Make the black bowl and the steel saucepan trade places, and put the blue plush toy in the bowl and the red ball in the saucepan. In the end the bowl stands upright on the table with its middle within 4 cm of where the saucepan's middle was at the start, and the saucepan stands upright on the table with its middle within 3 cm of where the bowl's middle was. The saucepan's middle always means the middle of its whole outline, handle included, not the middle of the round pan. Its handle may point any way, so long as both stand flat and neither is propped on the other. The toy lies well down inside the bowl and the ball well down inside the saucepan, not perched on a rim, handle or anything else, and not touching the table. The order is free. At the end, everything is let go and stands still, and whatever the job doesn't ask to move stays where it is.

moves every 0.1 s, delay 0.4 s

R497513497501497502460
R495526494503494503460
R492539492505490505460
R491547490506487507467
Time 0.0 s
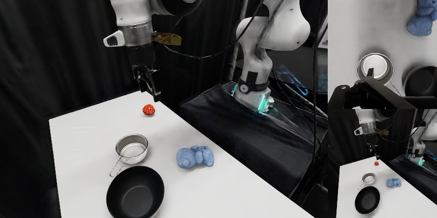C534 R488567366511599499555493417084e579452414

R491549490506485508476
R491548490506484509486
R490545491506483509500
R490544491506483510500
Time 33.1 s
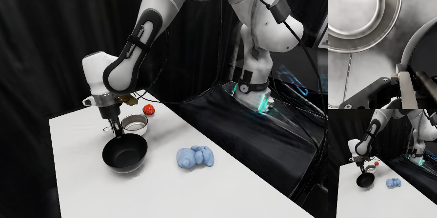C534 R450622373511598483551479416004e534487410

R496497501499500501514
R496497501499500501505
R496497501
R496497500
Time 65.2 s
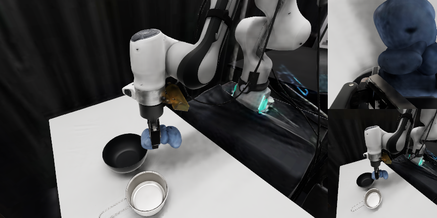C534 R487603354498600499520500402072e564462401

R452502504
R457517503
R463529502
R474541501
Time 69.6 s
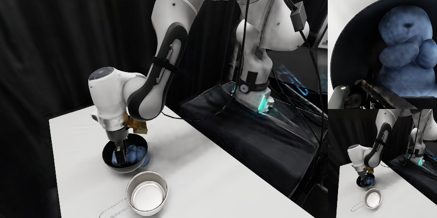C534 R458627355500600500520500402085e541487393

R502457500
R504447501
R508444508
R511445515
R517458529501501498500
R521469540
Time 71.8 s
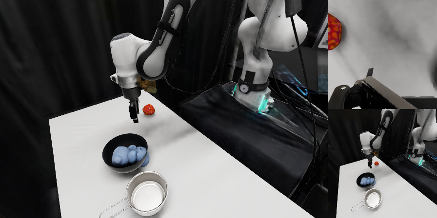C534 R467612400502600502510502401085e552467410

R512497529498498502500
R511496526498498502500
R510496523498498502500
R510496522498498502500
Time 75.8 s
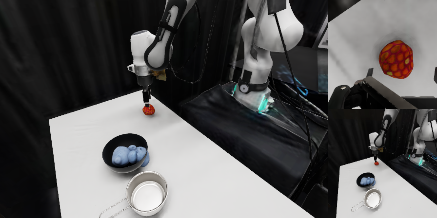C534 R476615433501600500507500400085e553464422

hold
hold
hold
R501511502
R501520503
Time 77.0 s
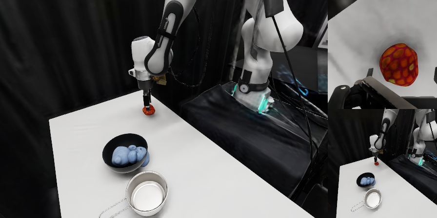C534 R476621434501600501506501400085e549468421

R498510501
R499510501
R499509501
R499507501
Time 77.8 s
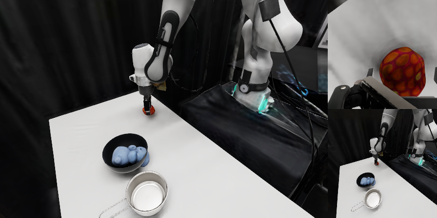C534 R476628434501600501506501400085e544472421

hold
hold
R500500500499499501460
R500500500499500501460
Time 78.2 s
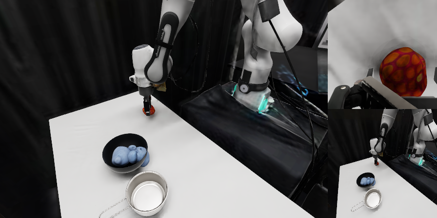C534 R475629434501600501507501400085e544473421

R501500500500500500460
R502500500500500500460
R502500500500500500460
R502500500500500500460
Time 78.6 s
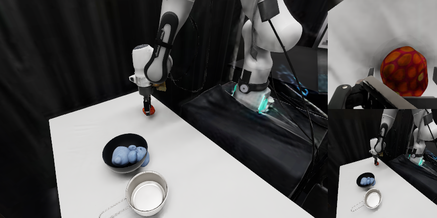C534 R475629434500600500507500400077e544473422

R502500500500500500460
R502500500500500500460
R502500500
R502500500
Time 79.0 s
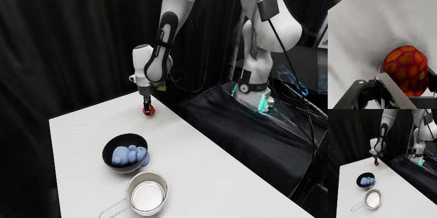C534 R475629435500600500507500400054e544473422

R502500500
R502500500
R502500500
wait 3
R501484500
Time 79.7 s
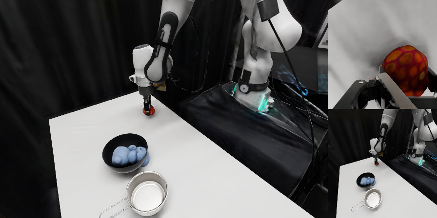C534 R475629435500600500507500400054e544472422

R501469500
R501470500
R502474500
R504482499
R505489499
R504492500501499497490
R502494500
R500495500
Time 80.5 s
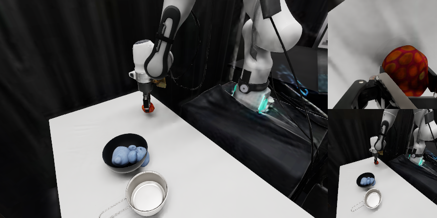C534 R474624435498600499507499400054e547469423

R499497500
hold
hold
hold
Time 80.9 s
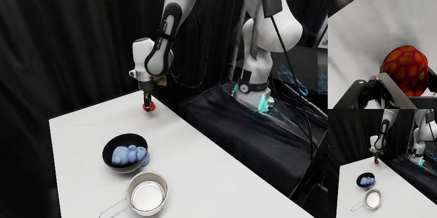C534 R476622434500600500508500400054e548468422

hold
hold
hold
hold
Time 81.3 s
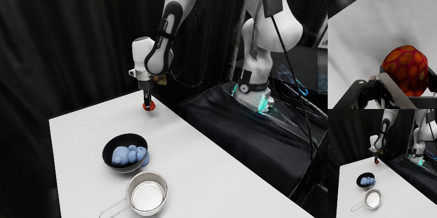C534 R476621435500600500508500400054e549468422

hold
hold
hold
hold
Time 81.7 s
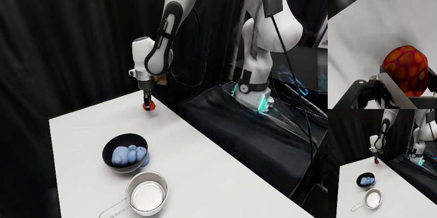C534 R476621435500600500508500400054e549468422

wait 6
R500495488
R501489476
R502485463
R503481456
R505479454
R507479455
R508479456
R510480457
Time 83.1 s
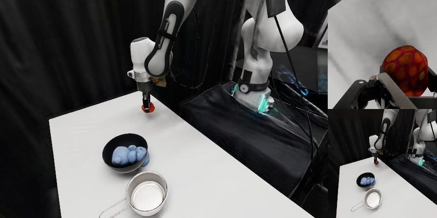C534 R475620428500600500508500400054e550467419

R510481458
R511481458
R510482458
R510482457
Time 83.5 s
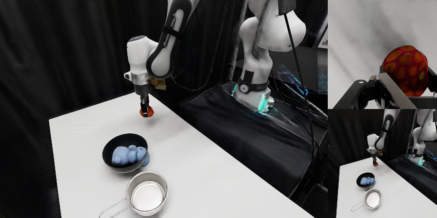C534 R475616413500600500508500400054e553465415

R508482456
R507481455
R506481455
R506482455
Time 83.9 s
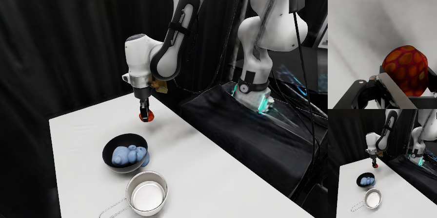C534 R477613399500600501508501400054e556464411

R506482456
R505483456
R505483456
R505483455
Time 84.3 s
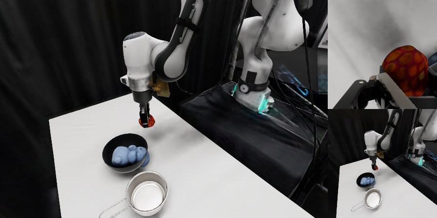C534 R478609385500600501508501400054e559463407

R505483455
R504484455
R504485455
R503486455
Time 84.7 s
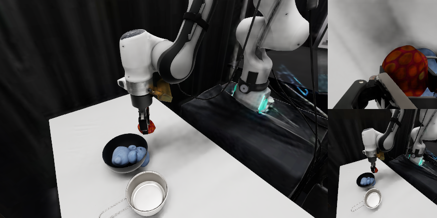C534 R480606371500600500508500400054e561462404

R503487455
R502489454
R501491454
R500492453
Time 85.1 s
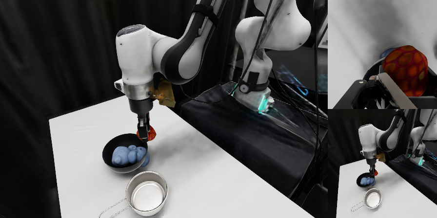C534 R481601357500600500508500400054e563463400

R500495453
R500497452
R500504452
R500510453
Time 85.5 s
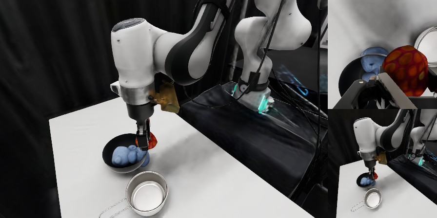C534 R483597343499600500508500400054e564463397

R499523459
R498533465
R498543476
R496549484
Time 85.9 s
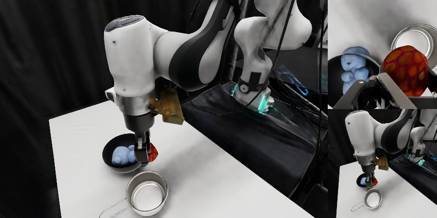C534 R484595329499600500508500400054e563467392

R495549489
R493544492
R494536492
R494523492498500502490
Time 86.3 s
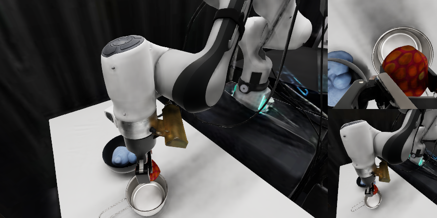C534 R486604321501600501508501400054e560473386

R495518493497500502490
R495515493497500502490
R496514494497500502490
R497514494
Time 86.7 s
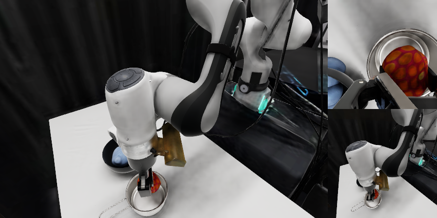C534 R485616320502600503508502400054e555480381

R497513494
R497513494
R497512494
R497512494
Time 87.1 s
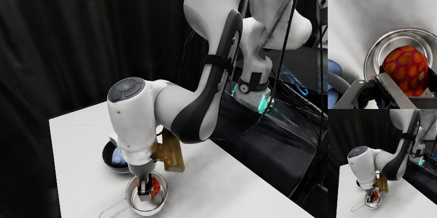C534 R485621320501600502508502400054e554482380

R497509494
R497506494
R497504494
R498503494
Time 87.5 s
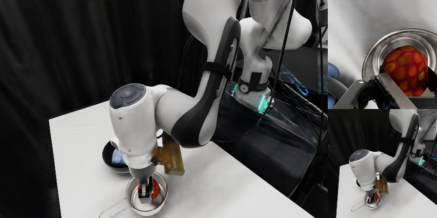C534 R485624320501600502508502400054e553484379

R499502495
R500502497
hold
hold
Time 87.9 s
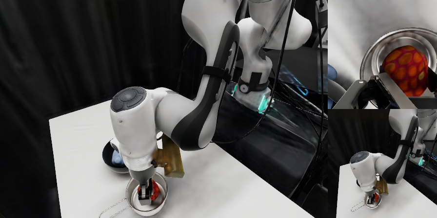C534 R484625319500600502508502400054e553485379

hold
R501499501500501499525
R501499500500500499525
R501499500500500499525
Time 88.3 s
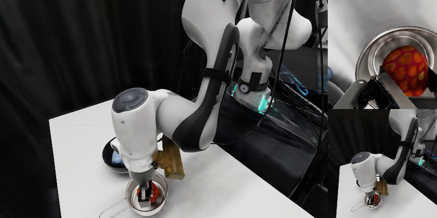C534 R484626318499600500508500400054e553486378

R501499500500500500518
R501499501500500500509
hold
hold
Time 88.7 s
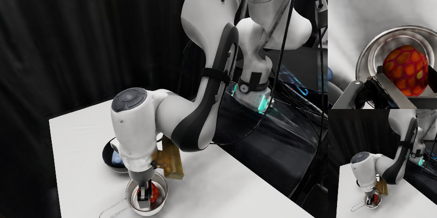C534 R484626318500600500507500400065e552486379

hold
hold
hold
hold
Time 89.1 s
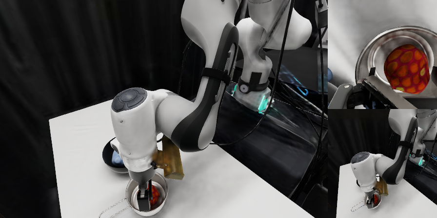C534 R484626318500600500507500400079e552485379

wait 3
R501484501
R501470501
R501456501
R504447504
R507444506
R508445508502499498500
R509447509503499498500
R509448509503499498500
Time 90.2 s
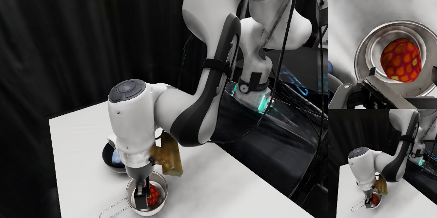C534 R483619316498600498507498400079e554483380

R508464509503499498500
R507479509503499499500
R506493509503499499500
R506501508503499499500
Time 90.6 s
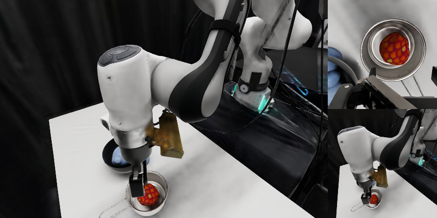C534 R483603316499600498507498400079e558475384

R505502507503499499500
R504501506
R502499505
R501498504
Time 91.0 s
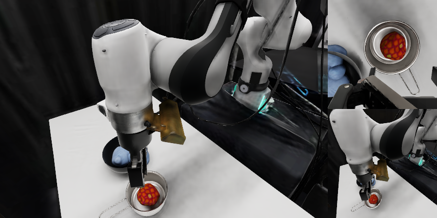C534 R483596316499600498507498400079e561471387

R500498502
R500498501
R499498501
hold
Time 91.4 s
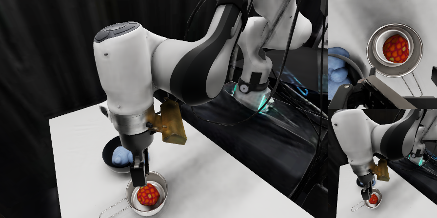C534 R484596318500600499507499400079e561471387

hold
hold
hold
hold
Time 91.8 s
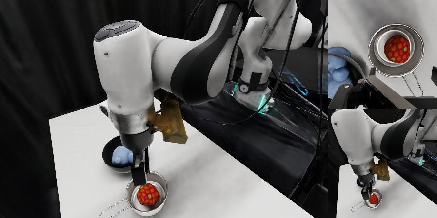C534 R484596318500600500508500400079e561471387

hold
hold
hold
hold
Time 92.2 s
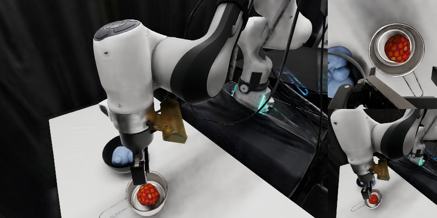C534 R484596318500600500508500400079e561471387

hold
hold
hold
hold
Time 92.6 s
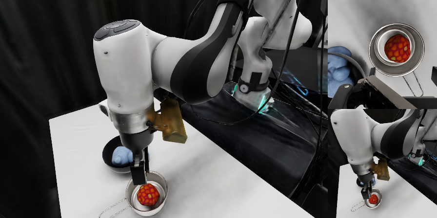C534 R484596318500600500508500400079e561471387

hold
hold
hold
hold
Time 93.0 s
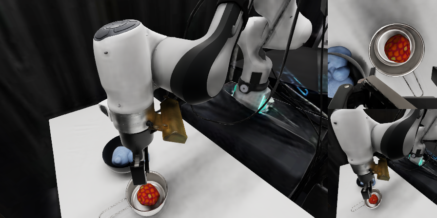C534 R484596318500600500508500400079e561471387

done
